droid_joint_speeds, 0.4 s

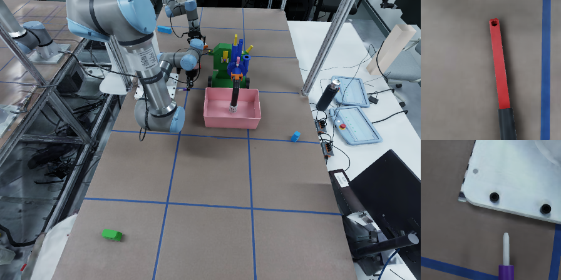R joints 15 -52 101 -101 113 -115, 216 -54 47, -23 -5 -97, -21 98 0, 13. L joints -15 -75 -119 -132 -93 6, 248 369 54, 15 -16 -97, -99 -6 -15, 44. Camera 420 -1132 1012, -3 57 -82, 100 5 0

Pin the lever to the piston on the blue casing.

[0.00, 0.00, 0.00, 0.00, 0.00, 0.00, 1.00, 0.01, -0.01, 0.02, -0.03, 0.02, -0.03, 0.49]
